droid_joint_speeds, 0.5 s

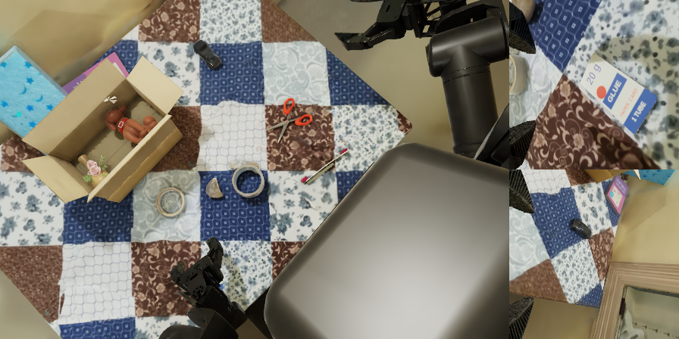R joints 15 -8 -42 -110 13 27 67, 378 -453 264, 76 28 -58, 35 -94 1, 95. L joints -45 51 -123 -107 -95 22 -53, 252 183 58, 50 -6 -86, 11 99 0, 80. Camera 169 33 1015, 12 -12 -98, -71 -70 0

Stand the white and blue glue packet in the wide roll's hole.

[0.00, 0.00, 0.00, 0.00, 0.00, 0.00, 0.00, 0.00, -0.05, 0.43, -0.35, -0.04, -0.89, -0.35, 0.55, 0.30]
